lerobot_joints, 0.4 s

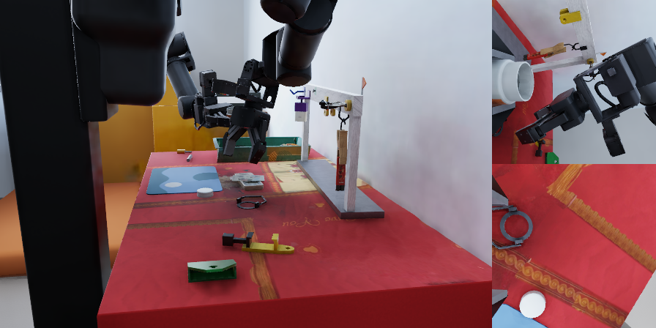R joints -82 -35 114 -110 21 -46 70, 203 -122 109, -28 -15 -95, -57 82 3, 81. L joints -11 69 -76 -112 17 -38 6, 217 68 175, 40 -92 -6, -91 -38 -13, 41. Camera 73 -1070 334, 15 96 -24, 99 -15 0
{"right_j1.pos": -81.6, "right_j2.pos": -34.6, "right_j3.pos": 114.3, "right_j4.pos": -110.0, "right_j5.pos": 21.4, "right_j6.pos": -45.6, "right_j7.pos": 70.0, "right_grip.pos": 76, "left_j1.pos": -10.9, "left_j2.pos": 69.4, "left_j3.pos": -76.3, "left_j4.pos": -112.3, "left_j5.pos": 16.6, "left_j6.pos": -38.2, "left_j7.pos": 5.6, "left_grip.pos": 39}

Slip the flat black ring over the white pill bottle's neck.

{"right_j1.pos": -79.1, "right_j2.pos": -35.7, "right_j3.pos": 113.7, "right_j4.pos": -109.4, "right_j5.pos": 34.5, "right_j6.pos": -50.0, "right_j7.pos": 64.3, "right_grip.pos": 85, "left_j1.pos": -10.9, "left_j2.pos": 69.4, "left_j3.pos": -76.3, "left_j4.pos": -112.3, "left_j5.pos": 16.6, "left_j6.pos": -38.2, "left_j7.pos": 5.6, "left_grip.pos": 0}
